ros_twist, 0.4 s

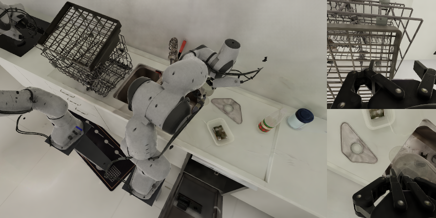R 561 -442 508, 8 2 -100, -52 86 -2, 10. L 352 653 638, 49 2 -87, 0 100 2, 89. Camera -160 -481 1370, 45 24 -86, 47 -88 0

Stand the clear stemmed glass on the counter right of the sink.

right_twist: {linear: {x: 0.049, y: -0.040, z: -0.127}, angular: {x: 0.00, y: 0.00, z: 0.00}}
right_gripper: {position: 0.000}
left_twist: {linear: {x: 0.000, y: 0.000, z: 0.000}, angular: {x: 0.00, y: 0.00, z: 0.00}}
left_gripper: {position: 0.089}
